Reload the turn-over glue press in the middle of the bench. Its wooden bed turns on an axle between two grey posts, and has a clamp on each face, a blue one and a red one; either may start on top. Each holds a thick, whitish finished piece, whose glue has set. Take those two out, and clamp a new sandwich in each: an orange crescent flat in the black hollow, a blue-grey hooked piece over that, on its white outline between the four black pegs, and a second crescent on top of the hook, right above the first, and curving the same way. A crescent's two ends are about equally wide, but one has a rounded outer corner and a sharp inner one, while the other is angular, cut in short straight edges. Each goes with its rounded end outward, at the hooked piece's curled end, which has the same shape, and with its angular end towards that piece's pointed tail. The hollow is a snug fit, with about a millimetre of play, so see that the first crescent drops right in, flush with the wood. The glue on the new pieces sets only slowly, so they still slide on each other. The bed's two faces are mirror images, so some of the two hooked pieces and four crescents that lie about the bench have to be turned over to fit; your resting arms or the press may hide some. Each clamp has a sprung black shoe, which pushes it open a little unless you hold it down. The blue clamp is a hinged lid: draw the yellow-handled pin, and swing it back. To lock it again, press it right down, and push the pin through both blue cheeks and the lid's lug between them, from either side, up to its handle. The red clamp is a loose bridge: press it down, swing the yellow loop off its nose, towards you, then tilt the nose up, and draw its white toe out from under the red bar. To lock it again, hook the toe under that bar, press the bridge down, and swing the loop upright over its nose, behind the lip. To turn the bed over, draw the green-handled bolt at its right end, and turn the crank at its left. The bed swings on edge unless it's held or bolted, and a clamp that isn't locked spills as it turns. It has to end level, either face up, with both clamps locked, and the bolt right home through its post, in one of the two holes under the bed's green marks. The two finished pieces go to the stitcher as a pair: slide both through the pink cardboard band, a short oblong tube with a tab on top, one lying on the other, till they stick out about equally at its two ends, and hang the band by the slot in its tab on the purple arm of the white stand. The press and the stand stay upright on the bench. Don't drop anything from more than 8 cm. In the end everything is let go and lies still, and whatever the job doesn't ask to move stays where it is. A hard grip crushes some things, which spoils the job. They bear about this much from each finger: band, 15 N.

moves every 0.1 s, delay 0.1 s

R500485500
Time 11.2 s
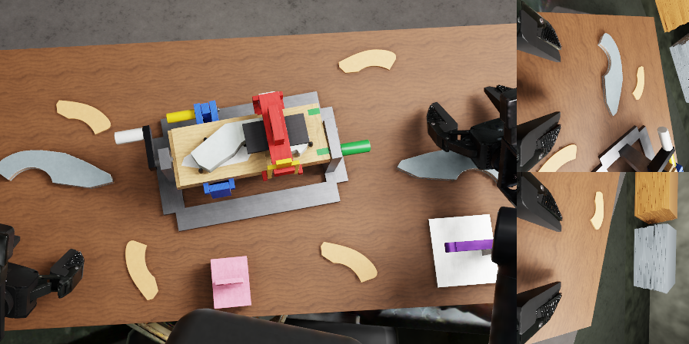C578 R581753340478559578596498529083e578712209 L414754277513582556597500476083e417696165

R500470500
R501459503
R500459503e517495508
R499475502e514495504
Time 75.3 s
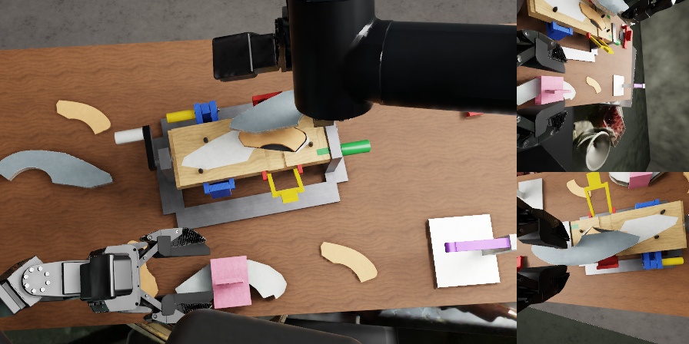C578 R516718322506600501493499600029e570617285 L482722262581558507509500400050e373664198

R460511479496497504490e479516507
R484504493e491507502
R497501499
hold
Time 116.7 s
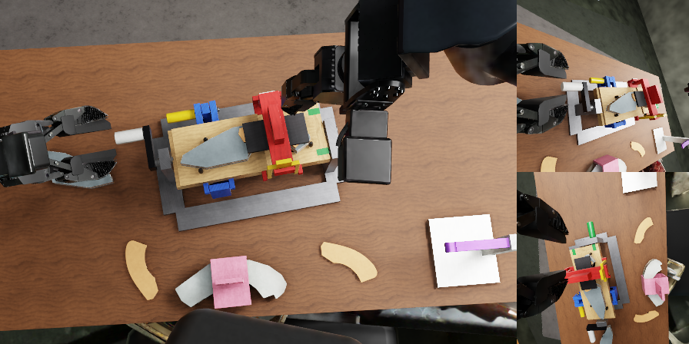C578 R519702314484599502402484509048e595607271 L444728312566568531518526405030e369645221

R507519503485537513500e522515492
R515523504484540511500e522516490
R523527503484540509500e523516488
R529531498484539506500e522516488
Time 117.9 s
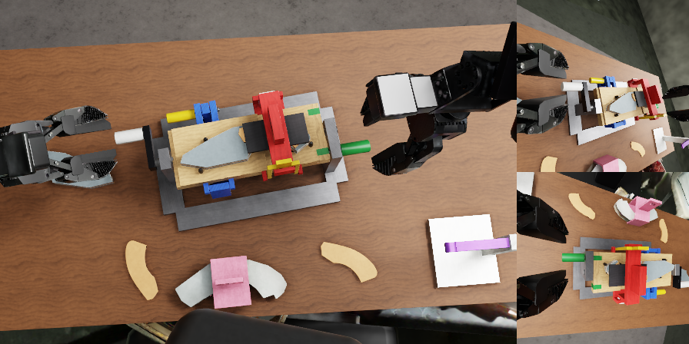C578 R539725309458591492482500598048e613620260 L444728312566568531518526405030e369645222

hold
hold
R499505500500500500484 L504504502
R497508500500500500484 L507508504
R496509499500500500488 L509510503
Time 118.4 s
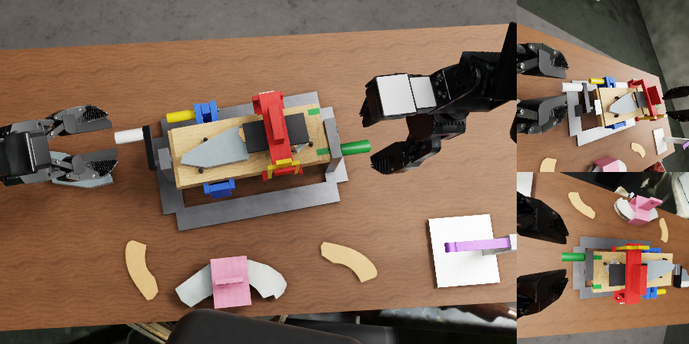C578 R538726310458591493482500598041e613621261 L445728312566568531518527405030e369646222

R497506500500500500495 L507508502
R497507499 L506507502
R496508500 L505507502
R496508499 L505506502
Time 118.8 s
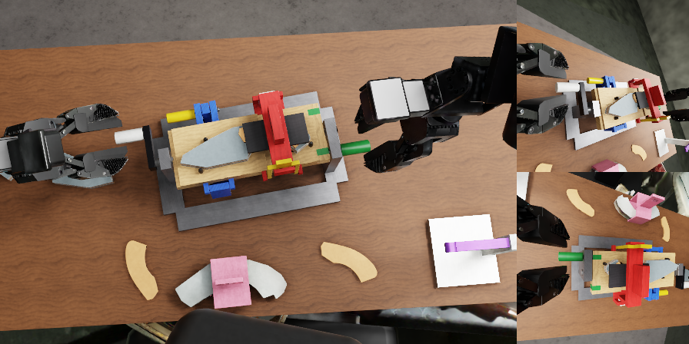C578 R537729310458591493482499598033e612622263 L447731313566568531517527405030e370646226

R496507499 L505506502
R497505499 L503504501
R498505499 L503504500
R498505500 L503504501
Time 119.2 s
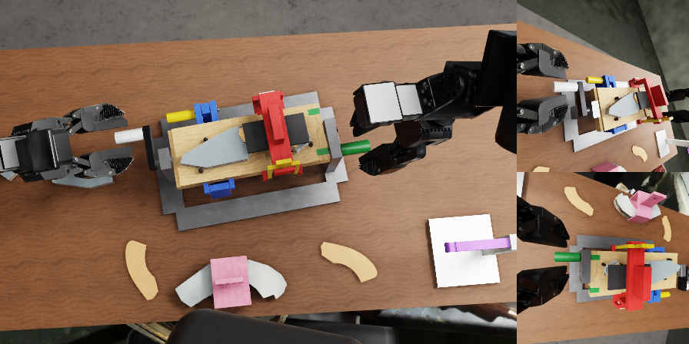C578 R536731309458591493482500598033e611622264 L449733314566568531517527405030e371647228

R498503500500499500477 L502503501499500500481
R499501500500499500477 L501502500499500500481
R500501500500500500483 L500501500499500500485
R500501500500500500493 L500501500500500500492
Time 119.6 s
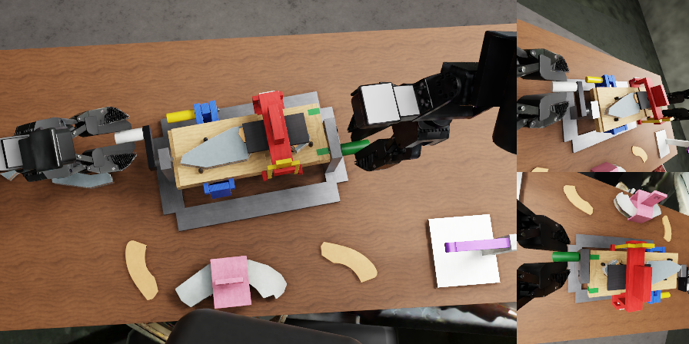C578 R535732309458590493482499598018e610623265 L450733314566568531517526405019e371647229

R500501499500500500493 L500501500500500500492
R500501499500500500493 L500501500500500500492
L500500500
L500499500
R502501500
R504501500
R505501500
R507501501
R507501501
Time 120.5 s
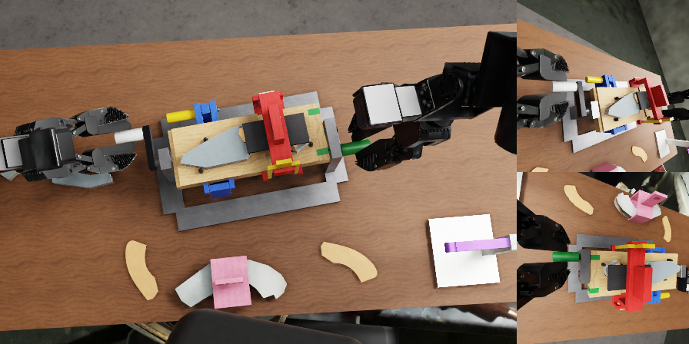C578 R536732309457590493481499598018e611623264 L450733314566568531517526405019e371647229

R506501501
R505500501
R506500501
R507500501
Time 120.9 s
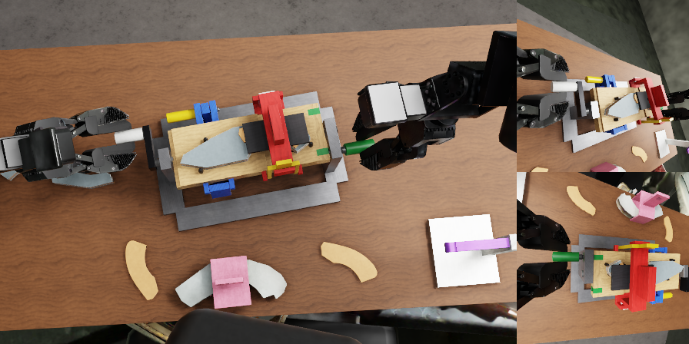C578 R537732310458590493481499598018e612623264 L450733314566568531517526405019e371647229

R506500501
R506500501
R505500501
R503500501
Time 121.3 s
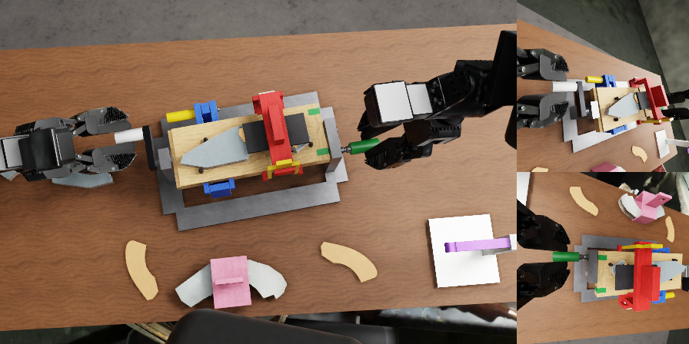C578 R539732310458590493481499598018e612623263 L450733314566568531517526405019e371647229

hold
hold
hold
L501485496
L502471491
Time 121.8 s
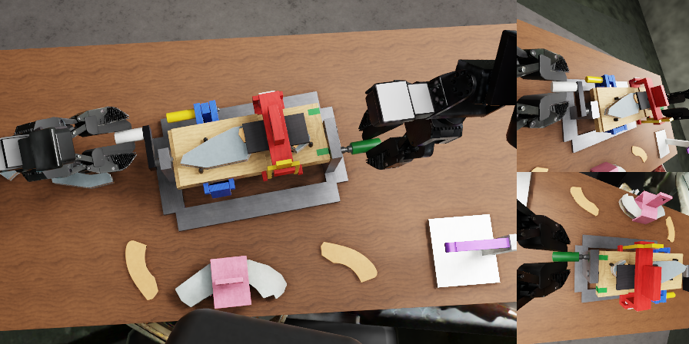C578 R540732310458590493482500598018e613624263 L449732314566569531517526405019e371646228

L504470481
L505477473
L505488476
L504498481
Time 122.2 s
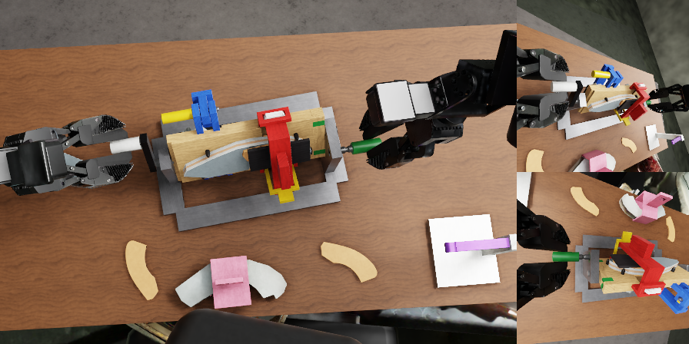C578 R540732310458590493482500598018e613623263 L451722307566568531518526405019e369645218

L503501484
L503503484
L503503484
L502503489
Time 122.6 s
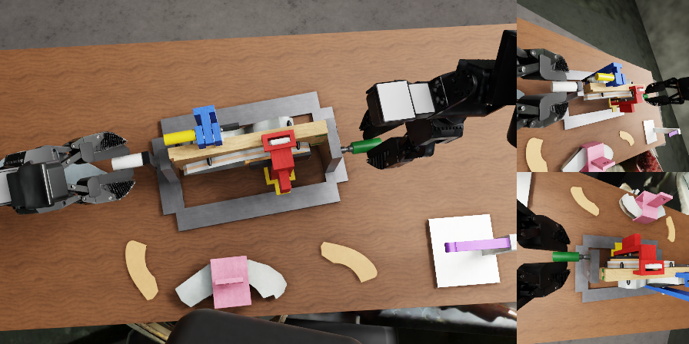C578 R540732310458590493482500598018e613623263 L452721301566568531517526405019e368645212

L502506491
L502509490
L502511488
L502512488
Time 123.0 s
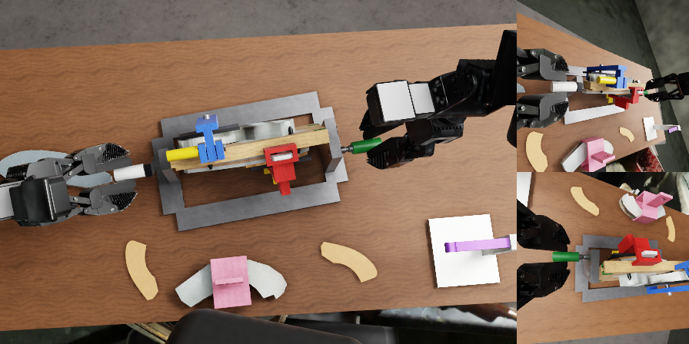C578 R540732310458590493482500598018e613623263 L453722297566568531517527405019e368645210

L500500500500500500490
L500500500
L499496506
L499497504
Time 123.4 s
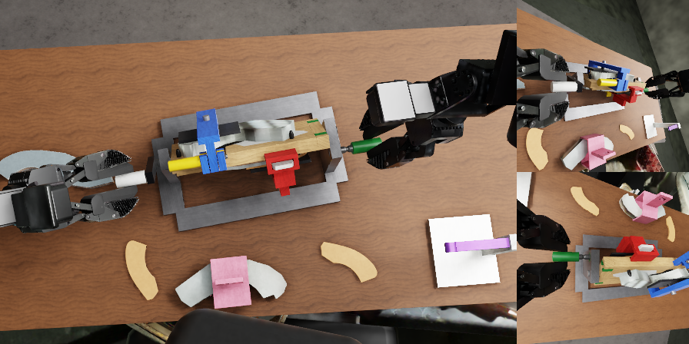C578 R540732310458590493482499598018e613623263 L453723295566568531517526405019e368645209

L499498504
L500499502
L500499502
L500502499
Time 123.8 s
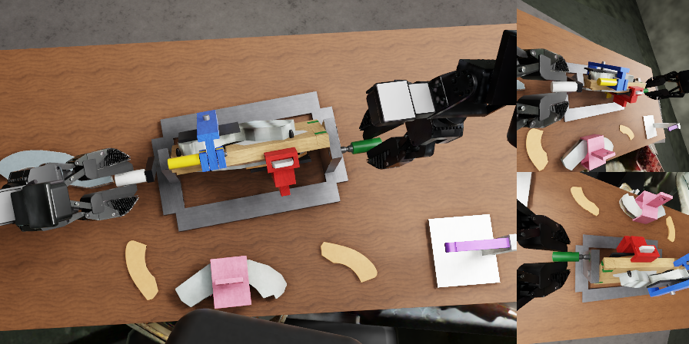C578 R540732310458590493482499598018e613623263 L453722296566568531517526405019e368645209

L501505496
L501506495
L501508495
L501508495
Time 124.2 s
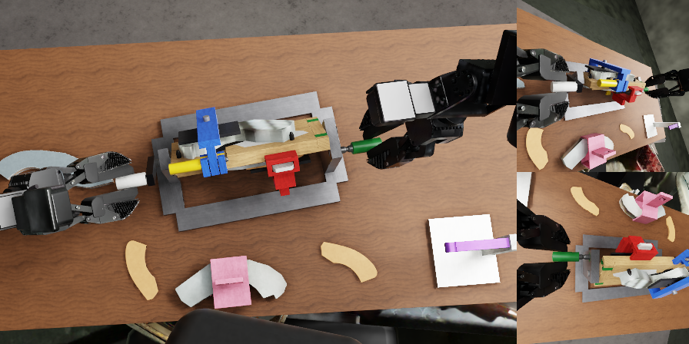C578 R540732310458590493482499598018e613623263 L453723295567568531517526405019e368645208

L501508496
L501507498
L500507499
L500506500
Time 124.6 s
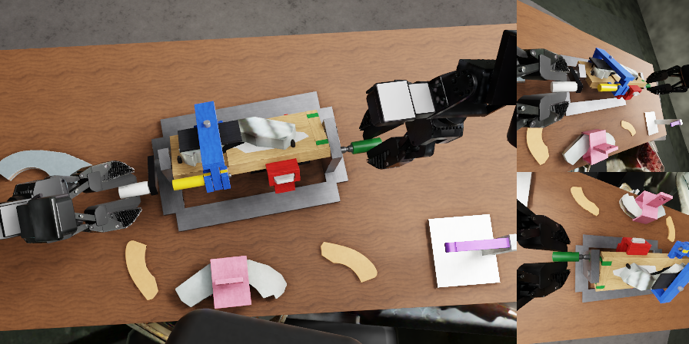C578 R540732310458590493482499598018e613623263 L454726292567568530517525405019e368646208

L500505501
L500504502
L500504502
L500504502
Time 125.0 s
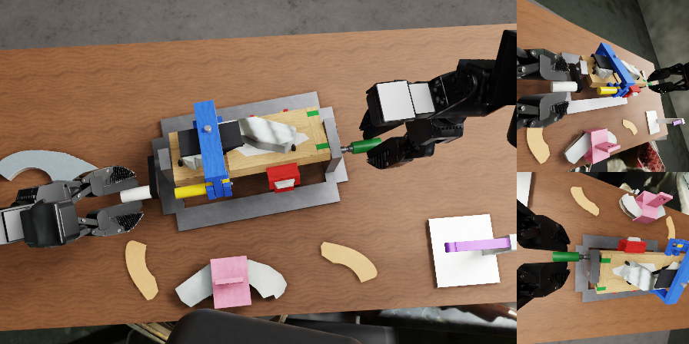C578 R540732310458590493482499598018e613623263 L454728291567568530517525405019e368646208

L500504503
L500504503
L500503503
L500502503
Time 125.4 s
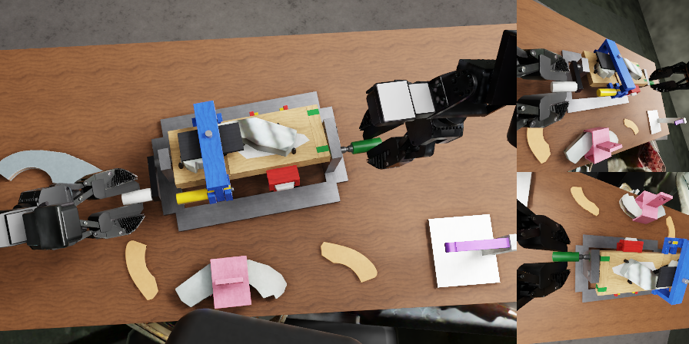C578 R540732310458590493482499598018e613623263 L454730290567568530517525405019e368646208

L499503504
L499504504
L500504504
L500503504
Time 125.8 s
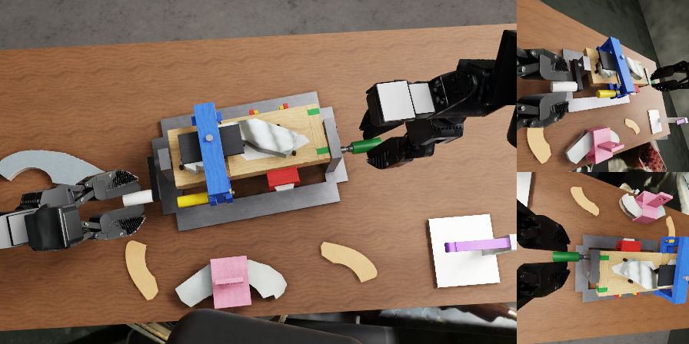C578 R540732310458590493482499598018e613623263 L454732290567568530517525405019e368646209

L499502504
L499500504
L499500504
L499500504
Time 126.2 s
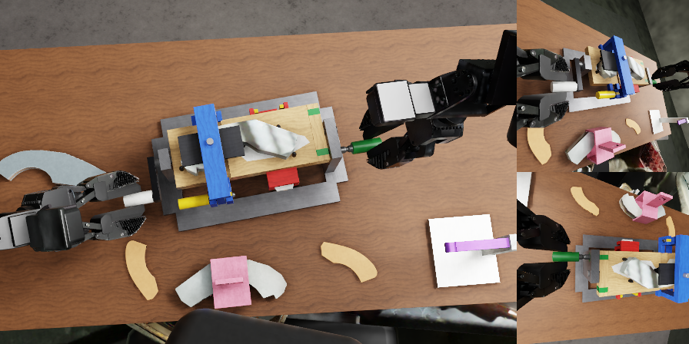C578 R540732310458590493482499598018e613623263 L454733290567568530517525405019e368646209

L499499504
L499499504
L499499504
L500499504
L499499504
R497499499 L499499504
R494497498 L499499504
R491497498 L499499504
R490498498 L499499504
R491498498 L499499504
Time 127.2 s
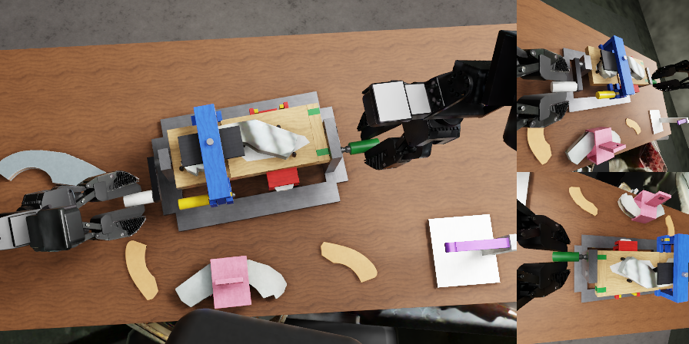C578 R538732310458591493482500598018e612623263 L454733290567568530517525405019e368646209

R491499498 L499499504
R490499498 L499499504
R491499498 L499499504
R495500498 L499499504
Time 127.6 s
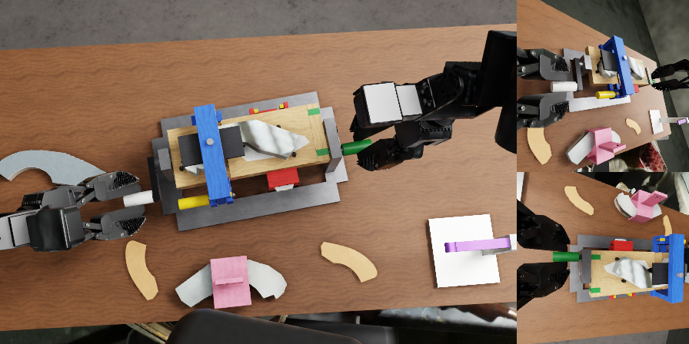C578 R536732309458591493482499598018e611623264 L454733290567568530517525405019e368646209

R497500499 L499499504
R497500499 L499499504
R498500499 L499499504
R498500499 L499499504
R498500499 L499499504
R498500499 L499499504
R498500499 L499499504
R499500499499500500517 L500499504501499501517
R499500499499500500517 L499499504501499501517
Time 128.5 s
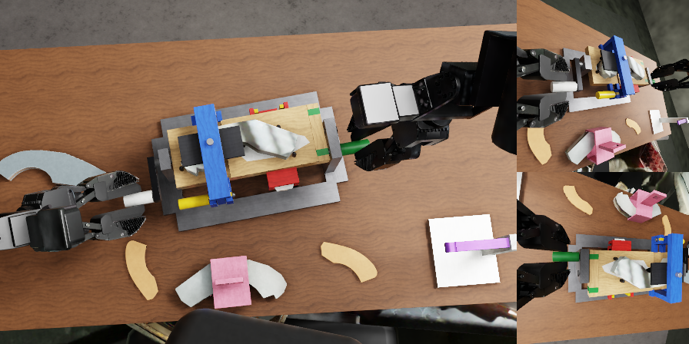C578 R535732309458591493482500598019e610622265 L454733290566568530517525405020e368646210

R500500500500500499513 L500499504501500500514
R501501500500500499506 L500500501500500500506
R501500499
hold
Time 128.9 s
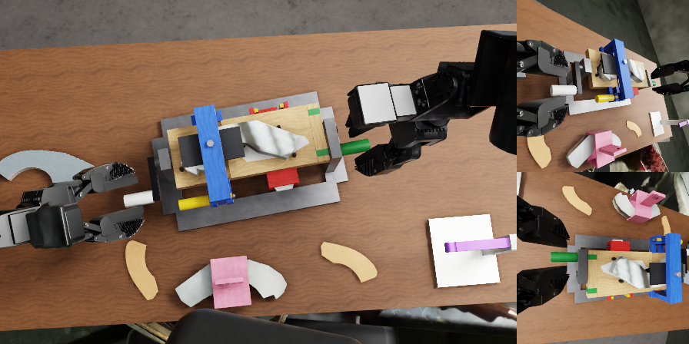C578 R534732309458591492482500598033e610622265 L454733291566568531517527405034e368646210

hold
hold
R505491501 L494494497
R508483501 L488487494
R505468503501500500515 L490471496500500500515
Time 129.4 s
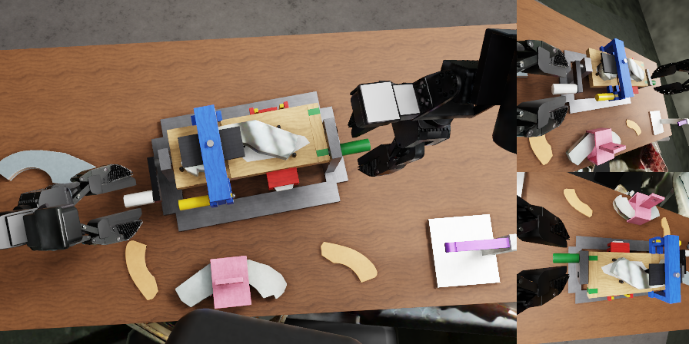C578 R536729309459591492482500598034e611621264 L452731290566569531517526405034e368646207

R503459501500500500515 L495459499500500500515
R500472502501500501512 L499471502502500500512
R499490503501500501505 L499490502502500500505
hold
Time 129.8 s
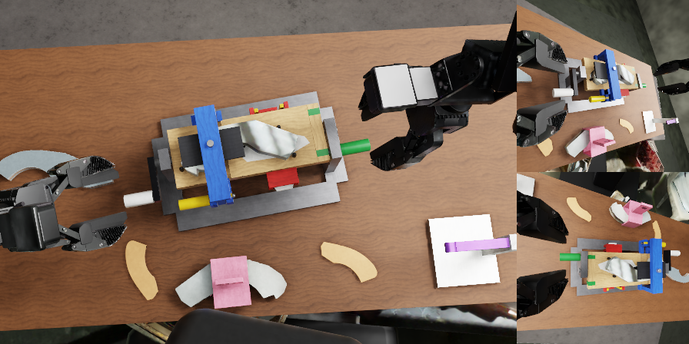C578 R537718309458591492482500598048e613617259 L450720289566569531517526405049e369645200

hold
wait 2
L501504499501500501500e500501500
L506513497504500503500e500503500
L514521493509500505500e500506500
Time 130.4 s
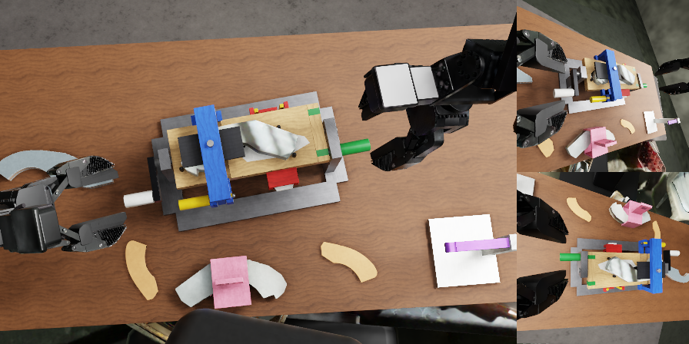C578 R537718309458591492482500598048e613617259 L450721290565569533517529406049e369646199

L523522489513501506500e501508500
L531515486515501504500e501508500
L535503486517502502500e501508500
L534493486517502500500e501507499
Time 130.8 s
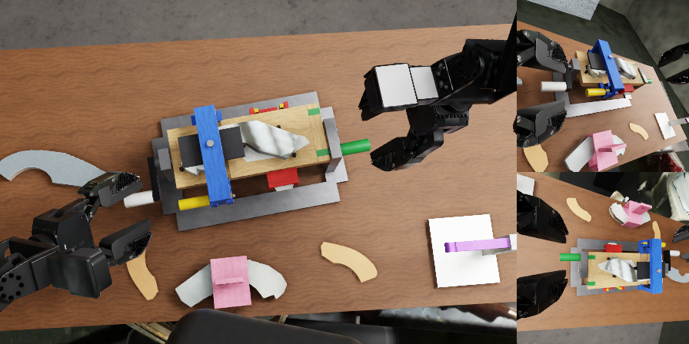C578 R537718309458591492482500598048e613617259 L459727287560565547514550414049e369648199

L529487489514501498500e501506499
L519490492508501498500e501504499
L509496496503501499500e500502500
L502499499
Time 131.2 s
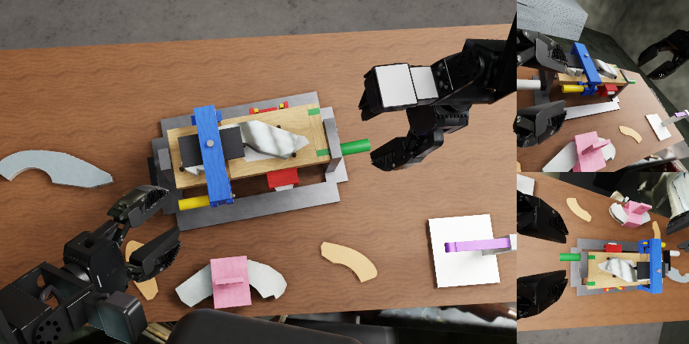C578 R537718309458591492482500598048e613617259 L469724284561555557513564424049e369650198

hold
hold
hold
hold
L504504502501500500487
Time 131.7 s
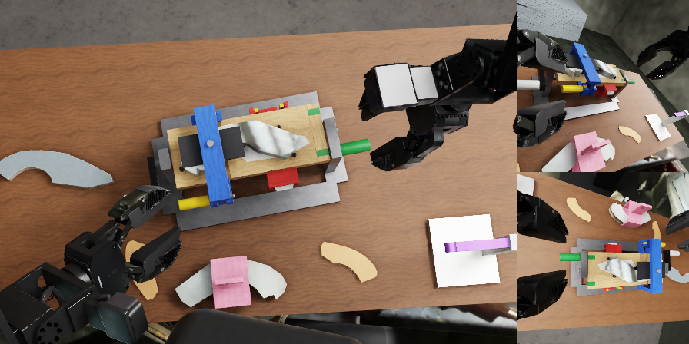C578 R537718309458591492482500598048e613617259 L469723284561555557513564424049e369651199

L506507504501500500487
L507510505501500501481
L507509506501500501486
L505506503500501500491
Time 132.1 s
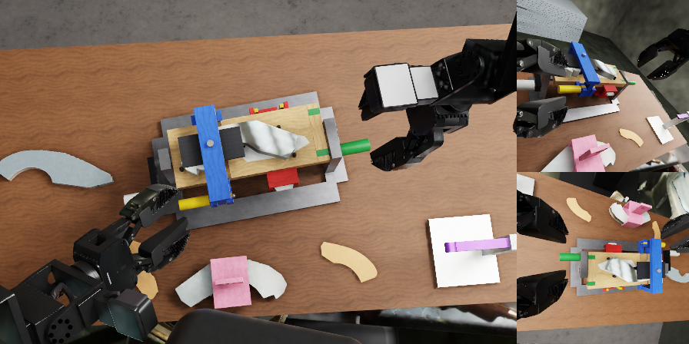C578 R537718309458591492482500598048e613617259 L471726286561553559514565426033e369649209

L504506503501500500500
L505507505
L506509503501501501500
L503506503
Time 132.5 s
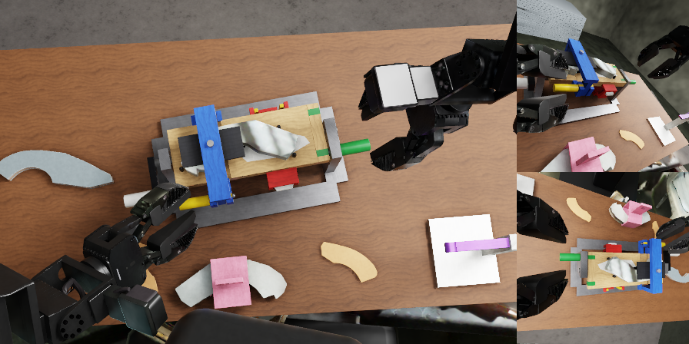C578 R537718309458591492482500598048e613617259 L474728288561552559514567427027e369647219

L502505502
L501503502500499500484
L500501501500499500484
L500500500500500501488
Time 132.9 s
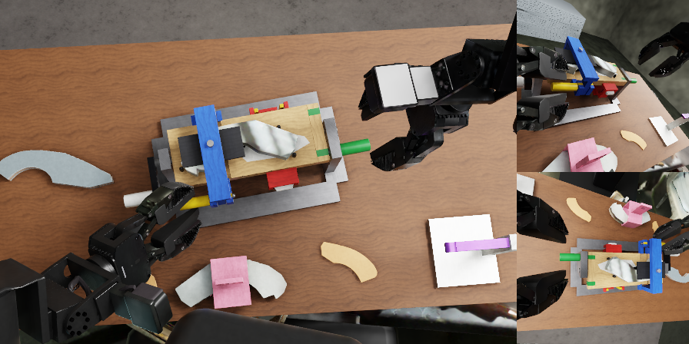C578 R537718309458591492482500598048e613617259 L475729288561552560514567427020e370647224

L500500501500500500495
hold
hold
hold
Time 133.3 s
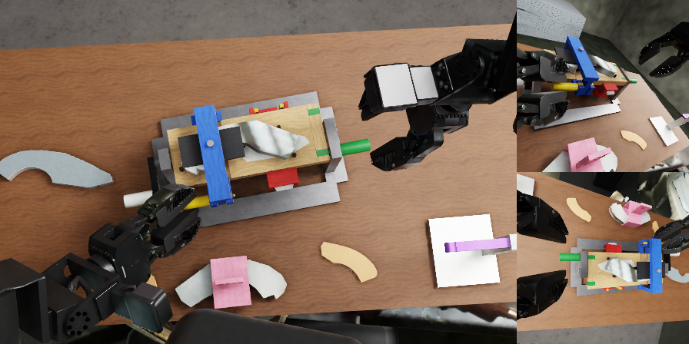C578 R537718309458591492482500598048e613617259 L474729288561552559514567427015e370647224

L497500500500500500506
L494500499
L492501499
L494501499
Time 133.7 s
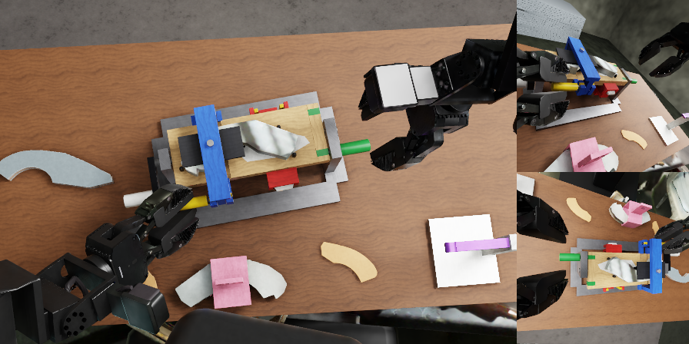C578 R537718309458591492482500598048e613617259 L473729288561552559513567427015e369647221

L495501499
L495501499
L494501499
L494501499
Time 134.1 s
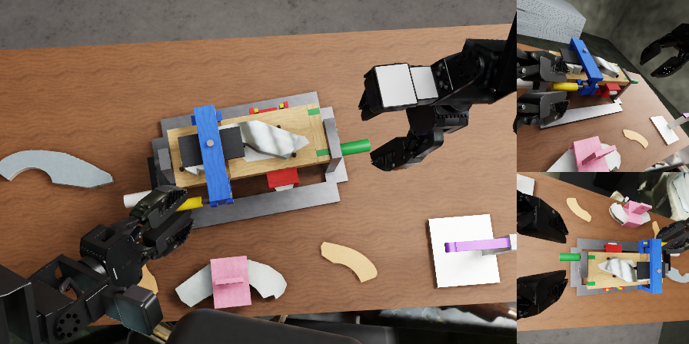C578 R537718309458591492482500598048e613617259 L472729288561552559513567427015e369648217

L494501499
L496501500
L496501500
L495501499
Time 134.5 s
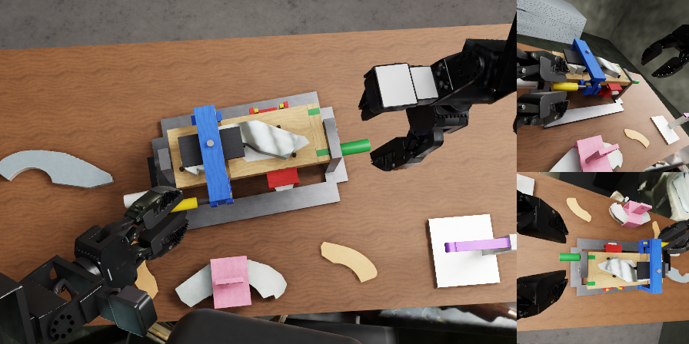C578 R537718309458591492482500598048e613617259 L470729287561552559513567427015e368648213

L494501499
L495501499
L495501500
L495501499
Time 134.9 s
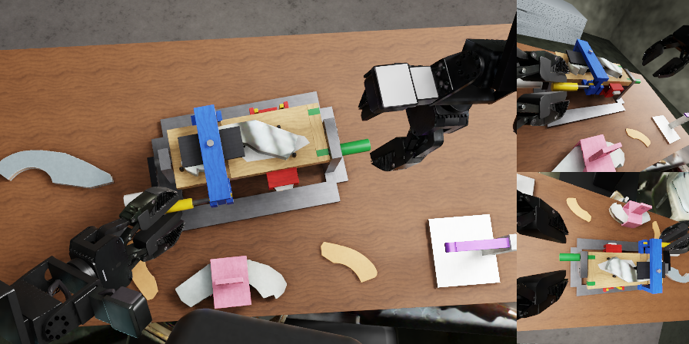C578 R537718309458591492482500598048e613617259 L468729287561552559514567427015e368649209

L495500499
L497500500
hold
hold
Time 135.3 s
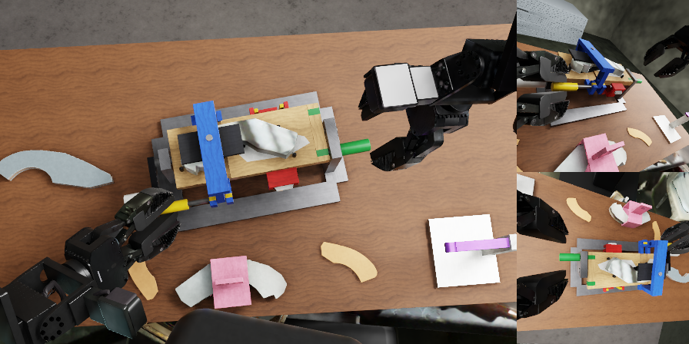C578 R537718309458591492482500598048e613617259 L467730287561553559514567427015e369650206

hold
R500480500
R500460500
R499449503
R499449503
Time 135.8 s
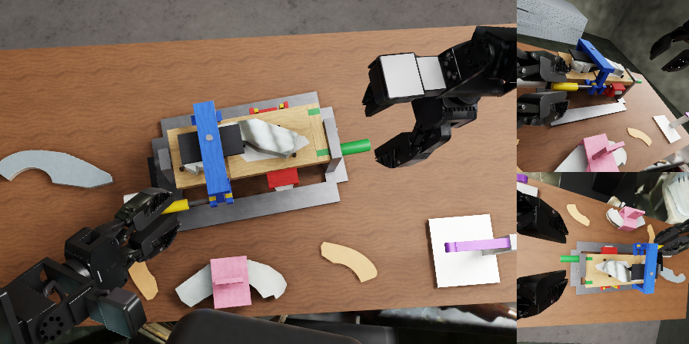C578 R537708309458591491482501598048e614614256 L467730287561552559514567427015e369650206

R499450502
R500450503
R500470503
R500489503
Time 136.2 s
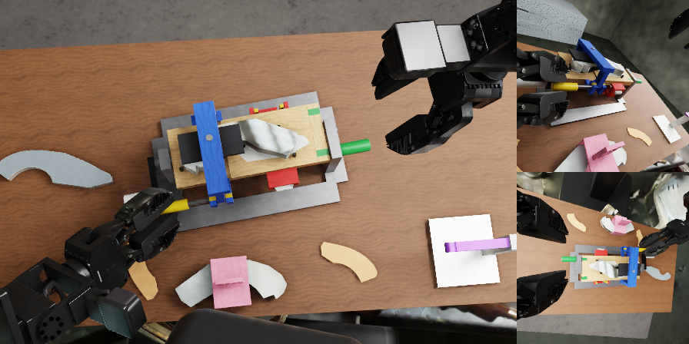C578 R537689309458590491481501598048e615609251 L467730287561552559514567427015e369650206

hold
hold
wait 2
R501502500501499499500e499499501
R501506499502496495500e495497505
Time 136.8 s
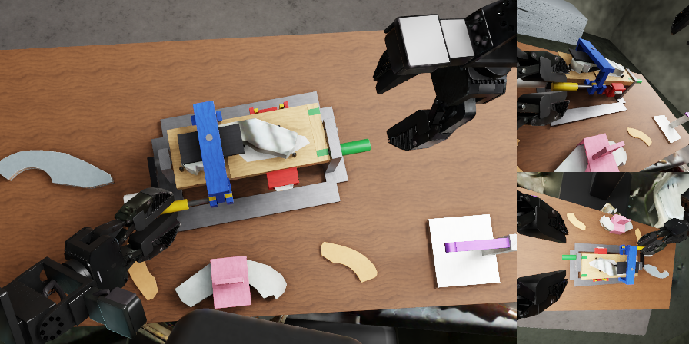C578 R537688309458591492481500598048e614608251 L467730287561552559514567427015e369650206

R500512498504491490500e489494511
R497517496505486486500e484492517
R496521495506481484500e479492522
R492522495507477482500e474493525
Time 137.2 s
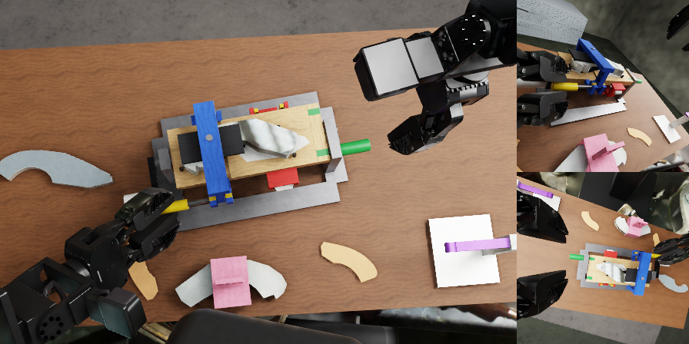C578 R537693309475597494466497594048e609605256 L467730287561552559514567427015e369650206

R487523495508474482500e470495528
R479523495509470482500e466497530
R472522493509468483500e462500531
R463521490510466486500e460504530
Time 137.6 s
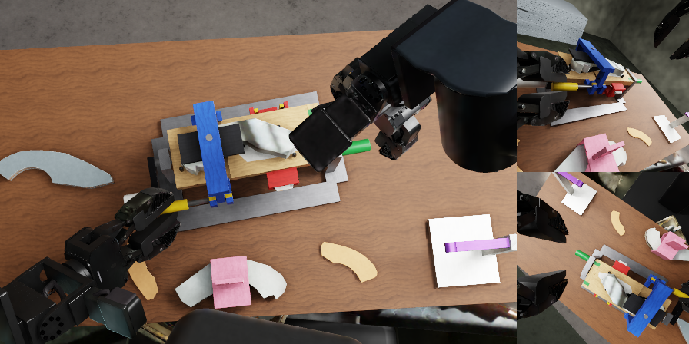C578 R532702309503600504432499573048e597604267 L467730287561552559514567427015e369650206

R456519487510465489500e459508528
R449518481509465491500e458511526
R444516476508466495500e458514524
R443513470507468498500e461515520
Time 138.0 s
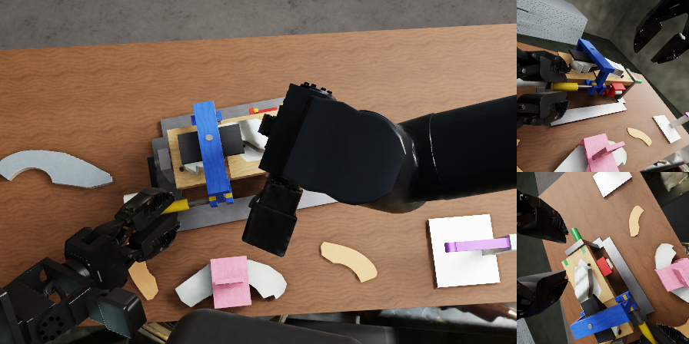C578 R513709304511596524405503532048e580606278 L467730287561552559514567427015e369650206

R445510467507471500500e464515516
R449507465505475502500e468515513
R458504467503480502500e474513509
R469502474502485502500e481510506
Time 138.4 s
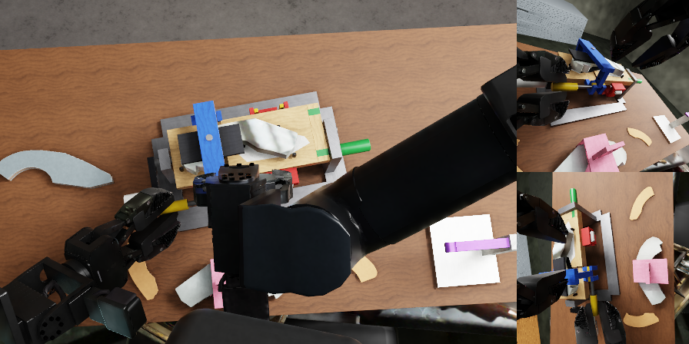C578 R492712292499593536400502493048e566612284 L467730287561552559514567427015e369650206

R481502483501491502500e489507503
R492501493501496501500e496503501
R498500498
hold
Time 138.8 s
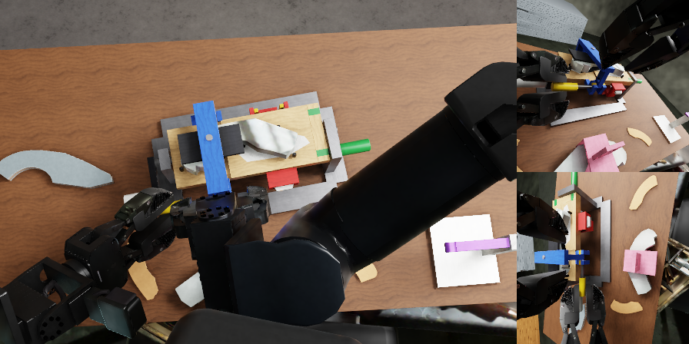C578 R485713287493593537402500482048e561614286 L467730287561552559514567427015e369650206

hold
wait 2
R499507504
R498515508
R499517509
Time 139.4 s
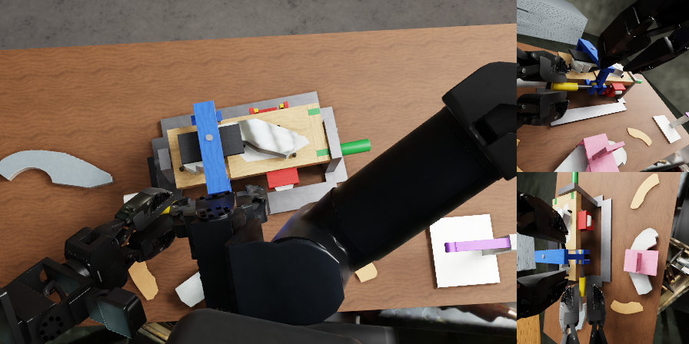C578 R485714288493592538402500482048e561615286 L467730287561552559514567427015e369650206

R500515508e501516505
R499510505e503516505
R501507502
R500503502500500500475
